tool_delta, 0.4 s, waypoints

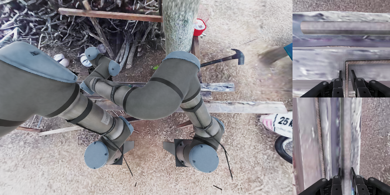R -297 720 427, 0 100 0, 3 0 100, 21. L -543 741 343, 0 100 0, 100 0 -1, 21. Camera 754, -1 93 38, 100 2 0

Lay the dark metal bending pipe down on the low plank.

R499500518500500500479 L500500500500500500501
